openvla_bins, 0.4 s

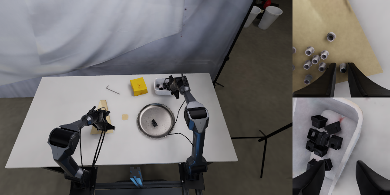R 183 -59 1132, -6 14 99, 29 95 -12, 42. L -274 211 1057, 1 51 86, 97 20 -13, 15. Camera 1026, 0 -53 -85

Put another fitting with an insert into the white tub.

111 158 114 111 125 119 107 127 119 109 134 129 127 40
